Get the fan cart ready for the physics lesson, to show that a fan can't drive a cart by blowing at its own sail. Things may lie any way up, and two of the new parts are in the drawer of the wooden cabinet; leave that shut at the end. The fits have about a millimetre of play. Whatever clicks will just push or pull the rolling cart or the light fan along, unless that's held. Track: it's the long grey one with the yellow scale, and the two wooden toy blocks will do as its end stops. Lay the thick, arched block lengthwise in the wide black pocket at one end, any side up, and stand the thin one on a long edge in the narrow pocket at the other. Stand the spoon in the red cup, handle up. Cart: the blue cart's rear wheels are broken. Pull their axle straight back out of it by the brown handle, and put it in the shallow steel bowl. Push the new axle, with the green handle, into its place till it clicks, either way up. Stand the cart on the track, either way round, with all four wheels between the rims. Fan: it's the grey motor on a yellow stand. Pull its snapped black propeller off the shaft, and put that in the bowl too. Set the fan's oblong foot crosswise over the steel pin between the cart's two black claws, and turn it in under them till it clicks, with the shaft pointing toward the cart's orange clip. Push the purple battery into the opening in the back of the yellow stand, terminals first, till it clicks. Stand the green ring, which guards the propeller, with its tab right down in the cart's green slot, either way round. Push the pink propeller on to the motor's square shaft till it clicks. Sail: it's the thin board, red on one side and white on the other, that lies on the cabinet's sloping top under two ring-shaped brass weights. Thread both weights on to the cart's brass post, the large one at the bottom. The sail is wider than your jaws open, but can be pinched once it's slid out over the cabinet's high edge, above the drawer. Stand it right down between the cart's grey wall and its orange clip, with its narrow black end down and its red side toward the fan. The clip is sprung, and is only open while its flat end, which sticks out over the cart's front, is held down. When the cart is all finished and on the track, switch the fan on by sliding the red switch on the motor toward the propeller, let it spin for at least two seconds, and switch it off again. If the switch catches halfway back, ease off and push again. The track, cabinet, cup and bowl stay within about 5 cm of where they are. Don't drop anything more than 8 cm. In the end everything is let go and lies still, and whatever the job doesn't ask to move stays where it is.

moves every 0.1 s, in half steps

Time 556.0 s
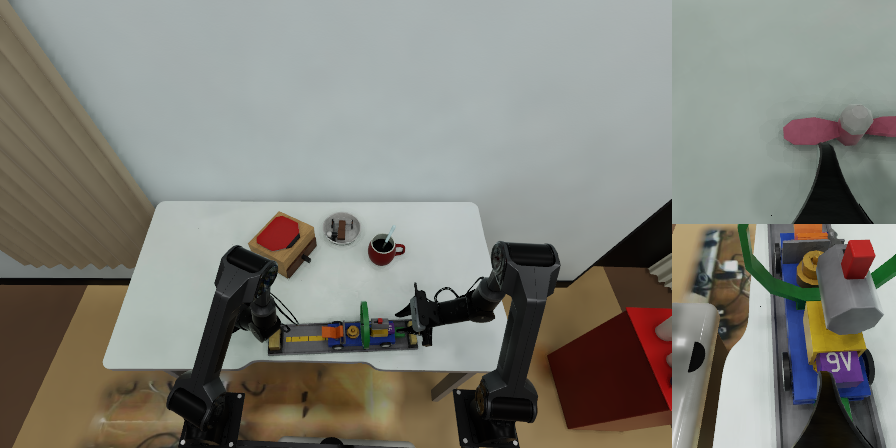C555 R539745333424565503501497600038 L415756347432560542556504583038

L499492510514488503500
L505490510508498502500
L507490512508502502500
L509490511506502502500
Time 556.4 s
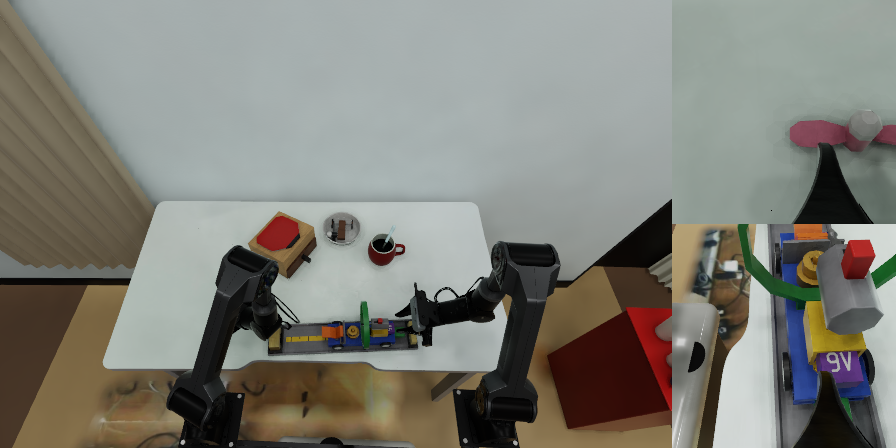C555 R539745333424565503501497600038 L414756347430559541552503585038

L509490513506502502500
L509490513506504502500
L509490513506504502500
L509490513506504502500
L509490513506504502500
L511490513506504502500
L511490513506504502500
L509492513506504502500
L509492511506504502500
L509492511506504502500
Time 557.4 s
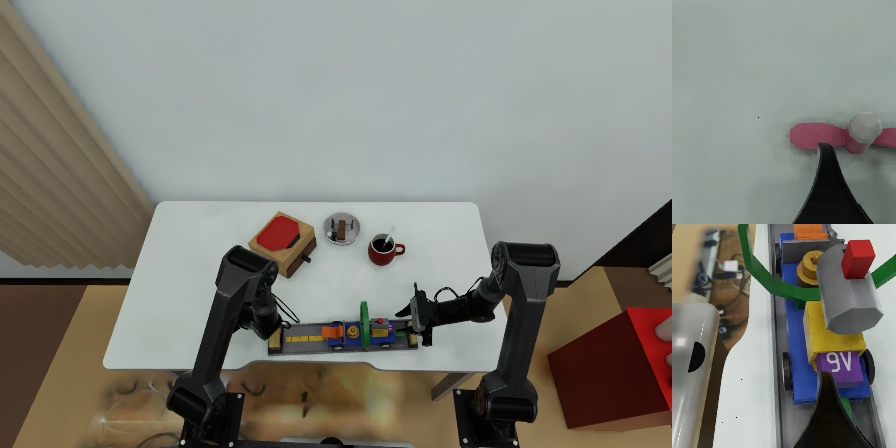C555 R539745333424565503501497600038 L414756347430558540551502586038

L509492511504504502500
L509494511504504502500
L509494510504504502500
L509494510504504502500
L509494510
L509494510504504502500
L509494510
L509494510504504502500
L509494510
L509494510504504502500
L508494508
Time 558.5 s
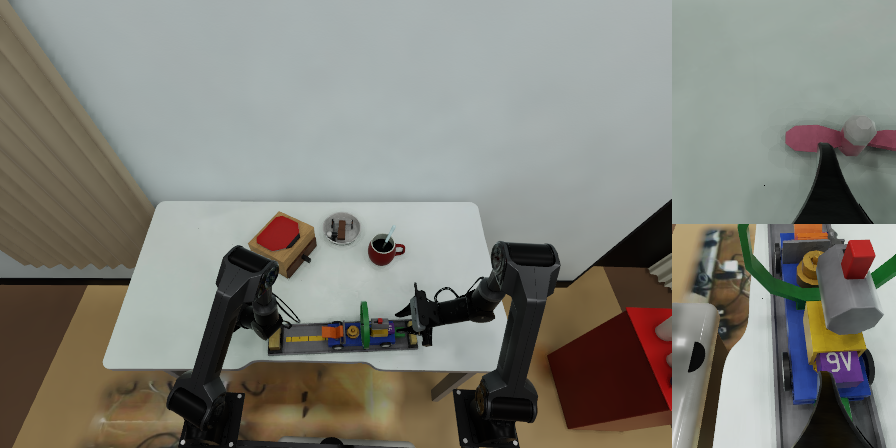C555 R539745333424565503501497600038 L414755348430558542552501586038

L506496506
L504498504
L504498504
R500492500496510494500 L497502510
R500486500493520488500 L489508517502504500500
R500476502491530483506 L481516523
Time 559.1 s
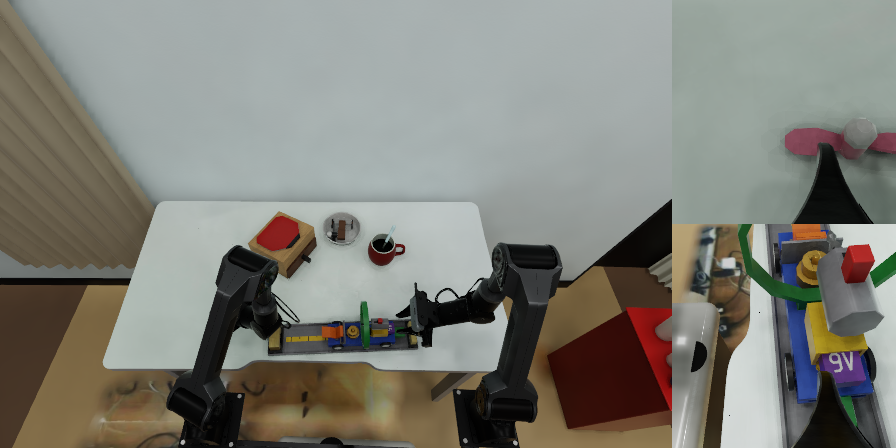C555 R539744332427568505506499600039 L413756349429557542552502585038

R498470504493536480506 L476520528
R498464506493542480500 L477518525
R500462506493546482500 L481516521
R502462508493550484500 L487510517
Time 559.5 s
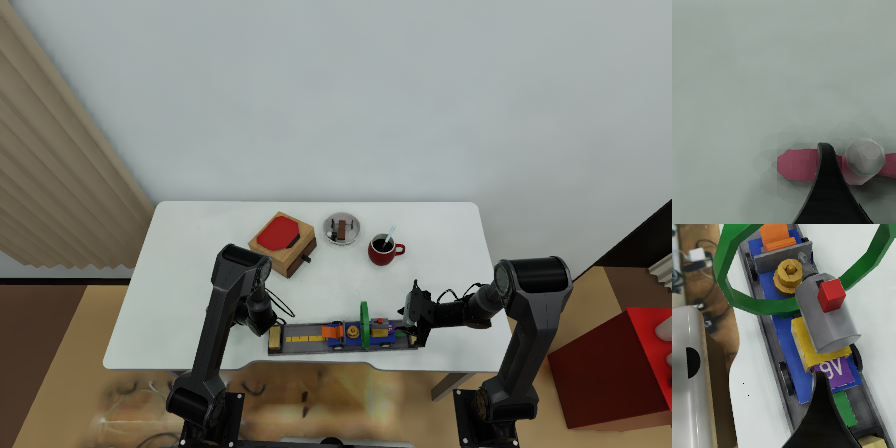C555 R539738333437576517527501596043 L410759352430557543553501585038

R502462508493554488500 L493508512
R502462508490558493500 L496504508
R502462506488562497500 L498502506
R500460508486566503500 L500500506502502500462
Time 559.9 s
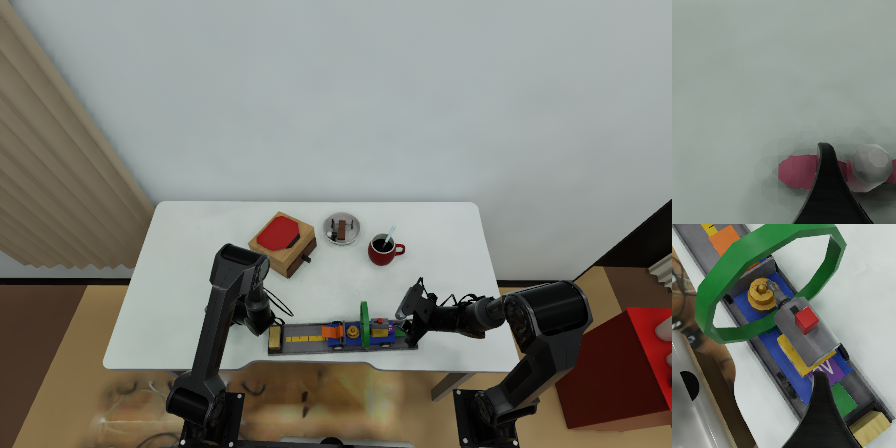C555 R539732332449580530555504584043 L409760353430557543553502585031

R502460506484568507500 L500500506502502500462
R502460504481572515500 L500500506502502500477
R502460502477574519500 L500500506502502500483
R500460502471578524500 L498500504502502500483
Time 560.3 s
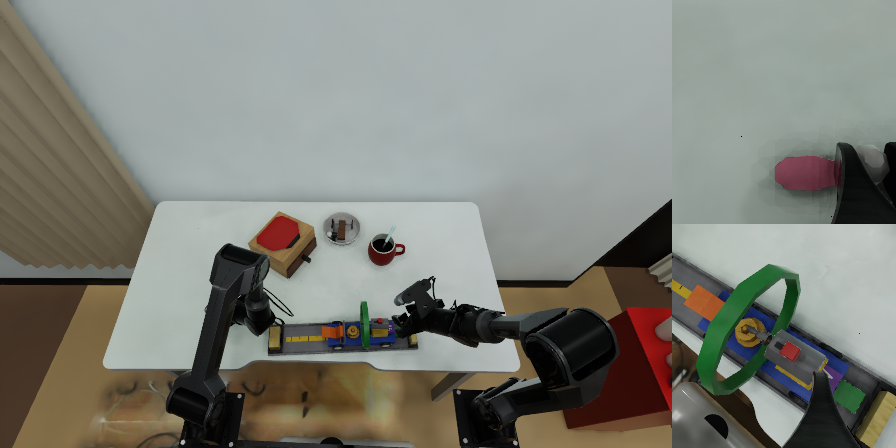C555 R539726333457581541582515555043 L408760353430557543553502585019

R496462502468580528500 L498502504502502500483
R488468505464580530500 L500488502
R480474503460580532500 L500476502
R476488501454580529500 L518460499498498492490
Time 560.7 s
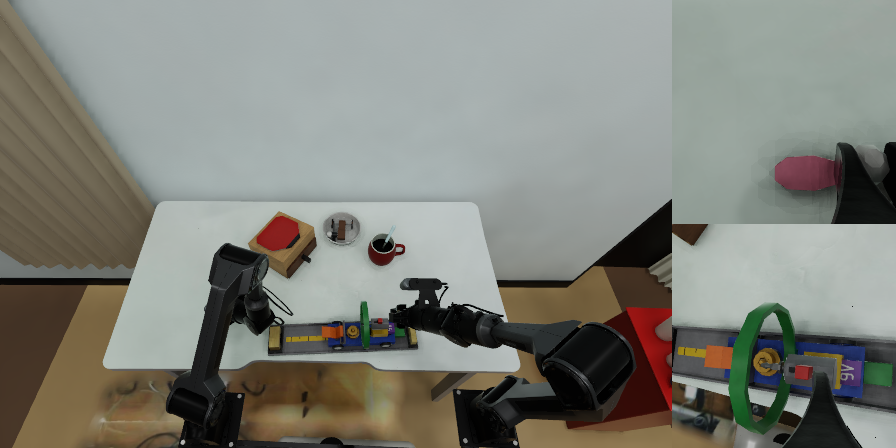C555 R538722332464584541593535509043 L409758354430557544553499585019

R476498499450580527500 L531448490493494484490
R478512497445580525500 L573456474494500468490
R482522495441578524500 L610468463495508456490
R486528495441578520500 L634478456498506440490
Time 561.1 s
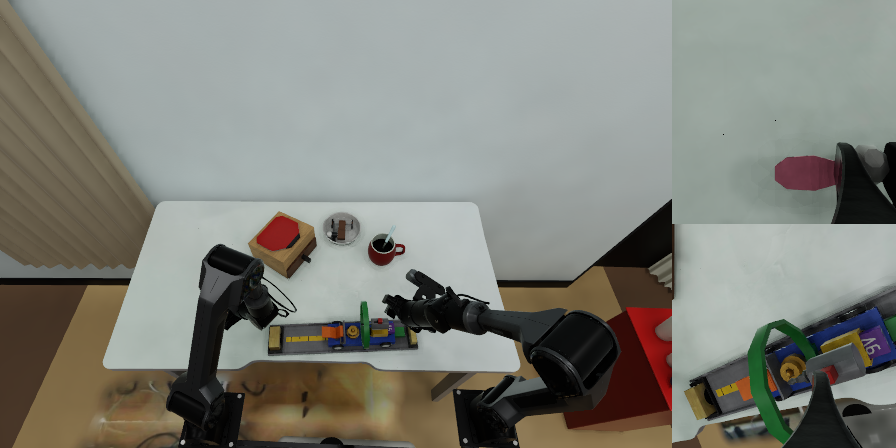C555 R535724332470590530581541457043 L421750352442568544553491584019

R488530495441578518500 L642482455500500430490
R490532497441580518500 L643482453497488418490
R490532497441580518500 L645482453493482412490
R490526497443578517500 L647482451485474409490
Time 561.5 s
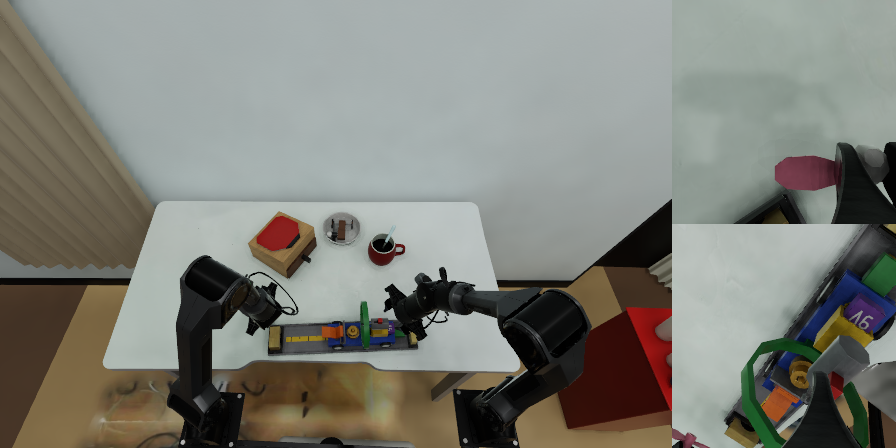C555 R534729331472595515554528420043 L441747348469585543542471586019

R488520495445574517500 L649480449476472407490
R490512497451568517500 L651480447467470410490
R490508497457562517500 L653478451463470412490
R490502499473542512500 L656478459457474420490
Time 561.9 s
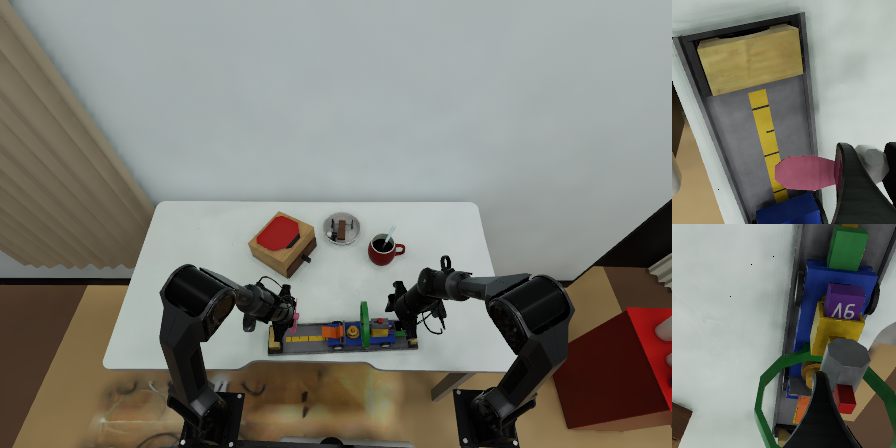C555 R533733331467595501513505401043 L467745339513596525507474596019

R490498499484522507500 L656478463451478425490
R492494500492508504500 L654484457446486435490
R494494500 L651490451444494441490
R494496500 L642492457449500451490
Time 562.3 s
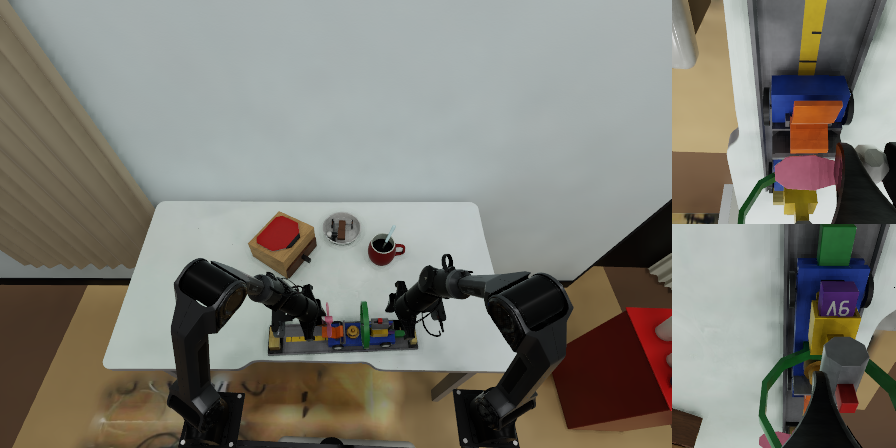C555 R533733331466594499507501400043 L491743334544590503492500600019

R494496500 L638490462455504457490
R494496500 L594490470470504470490
R494496500 L551490479483504483490
R494496500 L523490485491502490490
